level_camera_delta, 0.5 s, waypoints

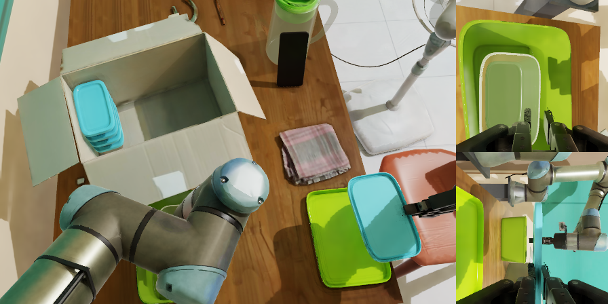R 373 755 215, -98 1 -17, -1 -100 0, 9. L -110 754 163, -42 91 -2, -91 -42 -6, 18. Camera 901, 0 91 42, 100 0 0

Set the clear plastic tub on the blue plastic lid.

R500500500389500481491 L486522500499501500499
